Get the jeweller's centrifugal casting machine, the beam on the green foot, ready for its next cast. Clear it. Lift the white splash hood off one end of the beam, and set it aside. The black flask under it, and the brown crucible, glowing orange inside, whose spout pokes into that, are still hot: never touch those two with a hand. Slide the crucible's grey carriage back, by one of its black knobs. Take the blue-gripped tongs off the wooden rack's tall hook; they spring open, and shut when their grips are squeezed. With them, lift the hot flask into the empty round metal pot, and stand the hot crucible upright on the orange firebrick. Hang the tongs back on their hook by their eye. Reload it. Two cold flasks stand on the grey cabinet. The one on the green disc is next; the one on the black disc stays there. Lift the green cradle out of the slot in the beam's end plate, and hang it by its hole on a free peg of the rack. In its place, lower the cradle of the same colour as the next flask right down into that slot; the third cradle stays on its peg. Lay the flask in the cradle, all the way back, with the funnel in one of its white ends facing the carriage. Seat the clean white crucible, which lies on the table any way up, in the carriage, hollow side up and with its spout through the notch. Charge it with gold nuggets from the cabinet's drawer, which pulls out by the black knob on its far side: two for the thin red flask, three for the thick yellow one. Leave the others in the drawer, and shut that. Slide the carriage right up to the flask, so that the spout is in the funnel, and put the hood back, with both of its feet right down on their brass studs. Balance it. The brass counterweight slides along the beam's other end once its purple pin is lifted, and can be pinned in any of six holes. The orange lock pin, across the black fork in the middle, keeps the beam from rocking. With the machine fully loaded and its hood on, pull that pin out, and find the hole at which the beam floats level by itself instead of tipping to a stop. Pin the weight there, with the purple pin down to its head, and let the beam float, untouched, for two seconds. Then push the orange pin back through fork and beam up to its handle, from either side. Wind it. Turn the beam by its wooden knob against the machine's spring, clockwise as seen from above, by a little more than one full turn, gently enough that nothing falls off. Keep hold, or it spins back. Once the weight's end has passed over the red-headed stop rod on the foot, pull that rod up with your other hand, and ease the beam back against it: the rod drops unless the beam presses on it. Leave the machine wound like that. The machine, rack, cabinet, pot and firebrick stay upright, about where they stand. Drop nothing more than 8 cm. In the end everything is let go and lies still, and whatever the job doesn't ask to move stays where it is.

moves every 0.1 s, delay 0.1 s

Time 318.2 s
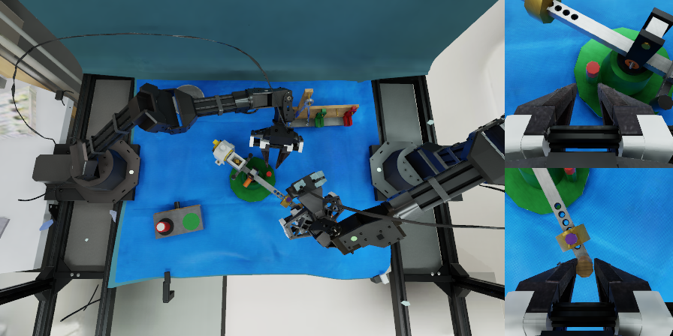C577 R533667260481591537589499546018 L517678288490564424401497510024

L500486499
L500486499
L500485499
L500484498
L500485499
L500486499
L500488500
L501493501
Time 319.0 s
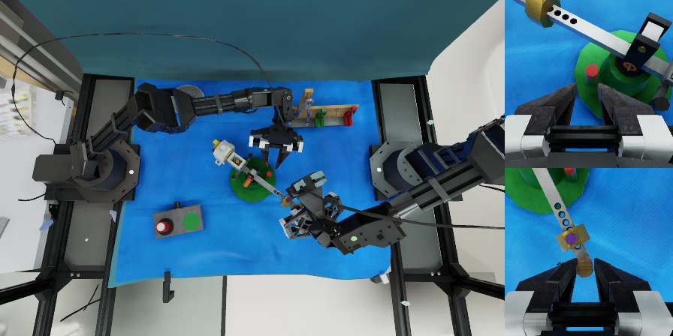C577 R533667260481591537589499546018 L517676287491564423401499511024

L500497500
hold
hold
hold
hold
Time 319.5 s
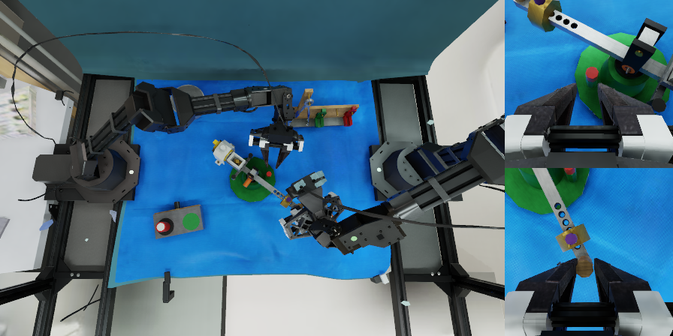C577 R533667260481591537589499546018 L517675287491564423401500511024

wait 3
L498504496
L497506492
L497506490
L498505489
L498505489
L498504491
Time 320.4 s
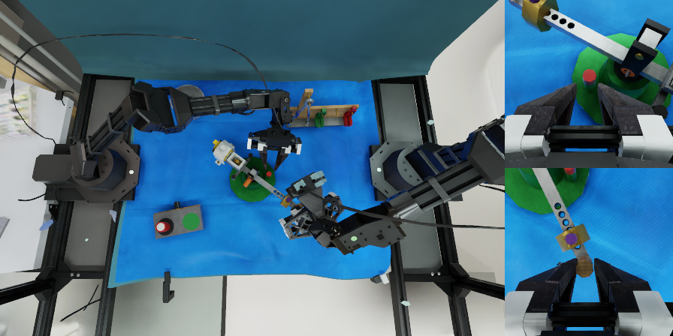C577 R533667260481591537589499546018 L516677285492564423401499510024

L498503492
L498504492
L498504492
L499502493
L500501495
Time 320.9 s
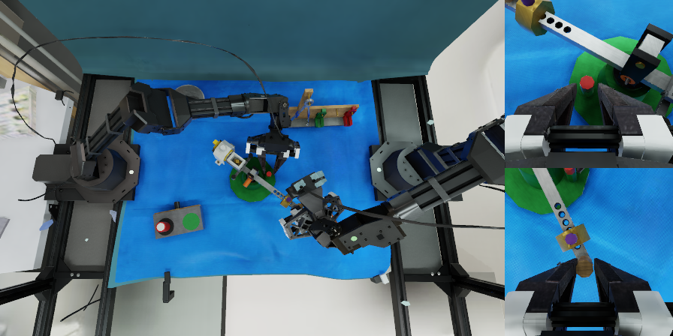C577 R533667260481591537589499546018 L515679283492564424401499510024

L500500496
L500501497
L500500497
L500500497
L500501497
L500501498
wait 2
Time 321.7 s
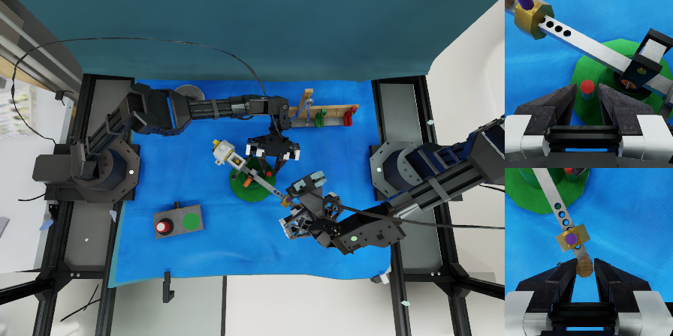C577 R533667260481591537589499546018 L515679282491564424401500511024

hold
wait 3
L500499500500500499483
L499501500500500499483
L500500500500500500492
L500500500500500500493
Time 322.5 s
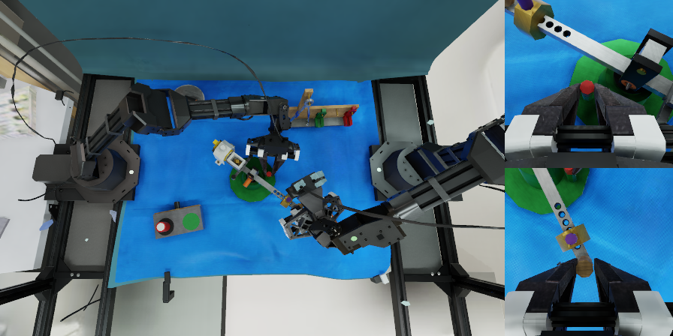C577 R533667260481591537589499546018 L515679282492564424401500511015

L500500500500500500493
L500500500500500500493
L500493500
L500487500
L499482500
L499479499
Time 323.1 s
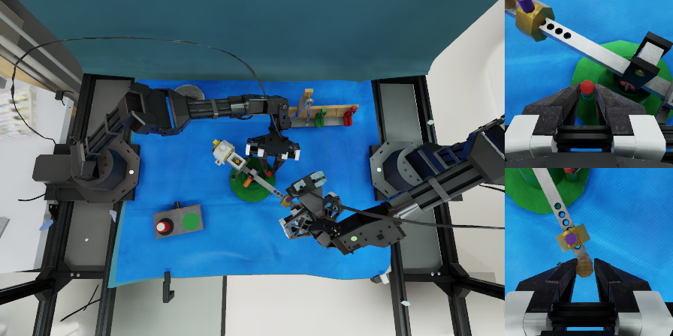C577 R533667260481591537589499546018 L515677282492564424401500511015

L500478499
L500479499
L500485499
L500491499
L500495499
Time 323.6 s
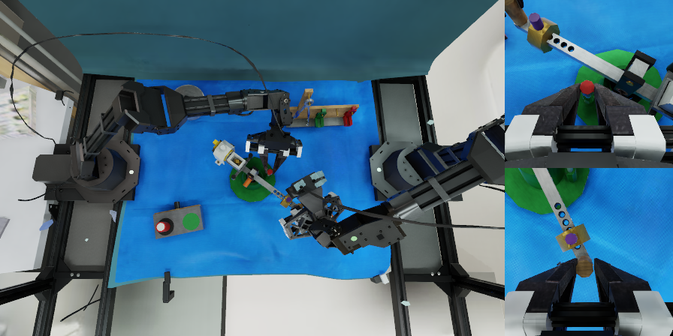C577 R533667260481591537589499546018 L515671282492564423401500511015

L500496499
L500496500
L500497499
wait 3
R506499509499502501490
R511498518499504501490
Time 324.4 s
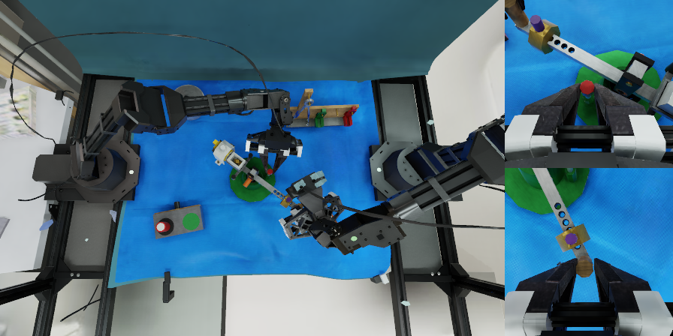C577 R534667260481591537589500546018 L515670282492564423401500511015

R514499525500507501490
R514500528500509501490
R512501529500509500490
R510501527500508500490
R508501522500507500490
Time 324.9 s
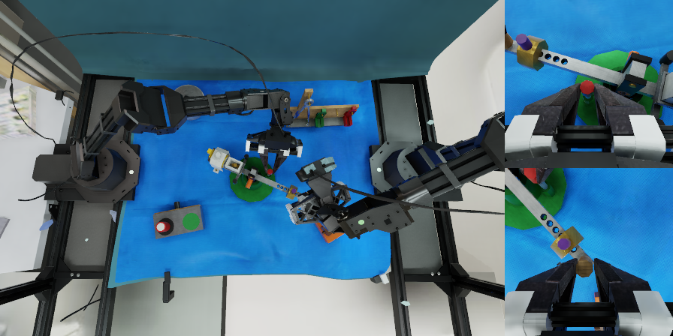C577 R539666270484591538592500539018 L515670282492564424401500511015

R505501520500507500490
R504501518500506500490
R504502517500505500490
R503501516500505501490
R502502514500505501490
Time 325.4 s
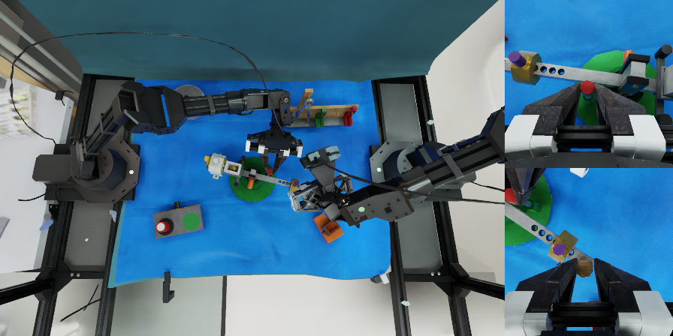C577 R541666275486591539594500533018 L515670282492564424401500511015

R501501511500504500490
R501501511500504500490
R501502513500505500490
R501501512500504500490
R500501510500503500490
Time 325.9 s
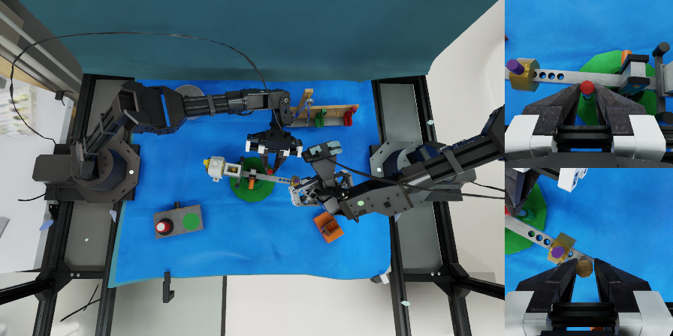C577 R541666278488591539596500530018 L515670282492564424401500511015

R500501508
R499501506
R500502506
R500501506
R500501505
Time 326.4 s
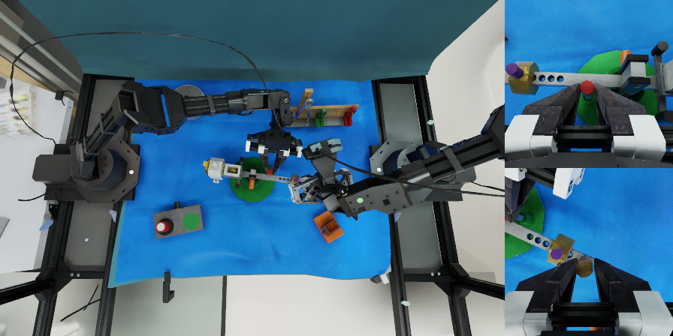C577 R541666279489591539596500528018 L515670282492564424401500511015

R500501503
R499501502
R499501502
R499501502501500501523
R499501501501500501523
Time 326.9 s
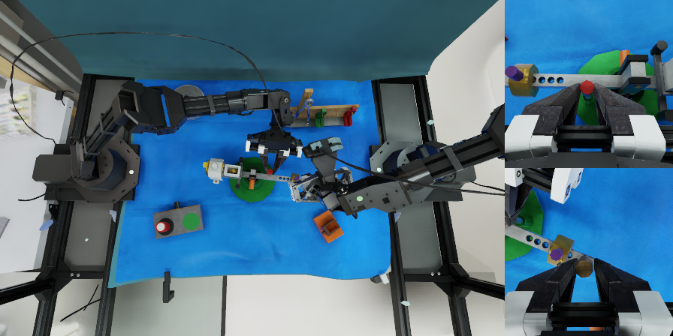C577 R541666279488591539596500528020 L515670282492564424401500511015

R501501501501501500517
R502502501
R503502500
R502502500
R501502500
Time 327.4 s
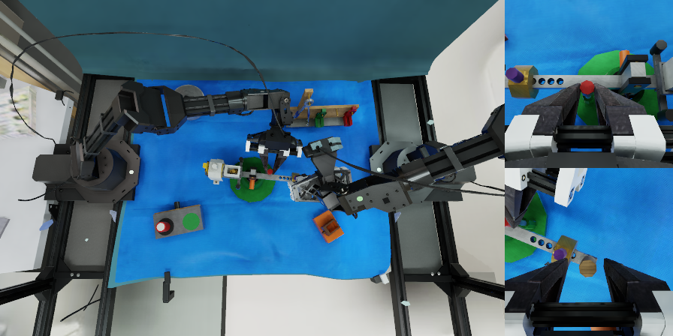C577 R541666280487591540596502528040 L515670282492564424401500511014

R502502500 L500500501500500500514
R501502499 L500499500499500500512
L500501501500500500508
L500504504
L500504505
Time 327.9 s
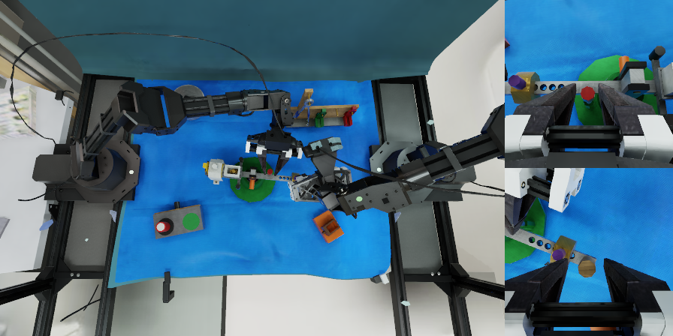C577 R541666280488591540596501527040 L515669281491563423401501512025

L500504505
R502485496 L502494515
R502469493 L502483524
R501456490 L502477532
R499450487499498502500 L502480535
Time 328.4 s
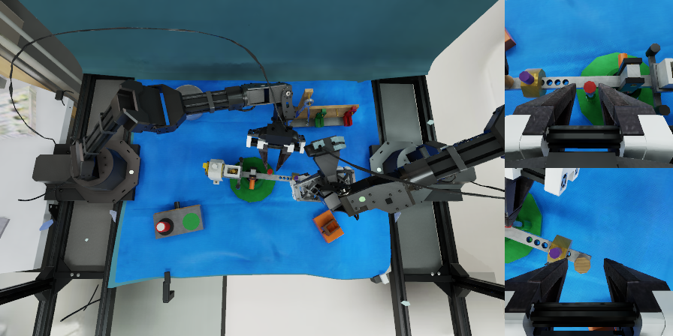C577 R542660279490591541597499526040 L516662286492564424401502512025

R499465490498498502500 L501491525
R498480494 L500501512
R497490496 L500507502
R497492497 L500509500
R497493497 L500509499
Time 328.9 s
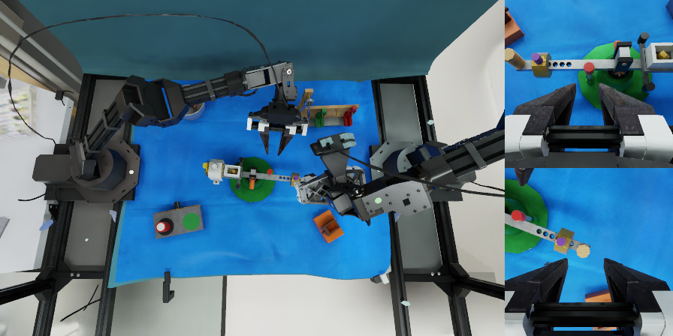C577 R543653277490591540597499526040 L516658292493564424401502511025

R496493497 L500506500
R497495498 L500504500
R498497498
R499498499
hold
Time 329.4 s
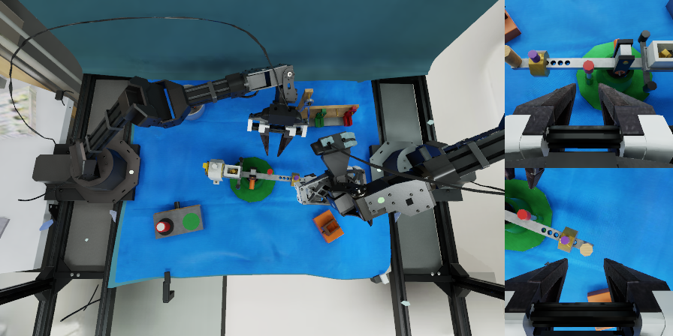C577 R542651277488591539596501527040 L516660292492564423401501511025

hold
hold
hold
hold
hold
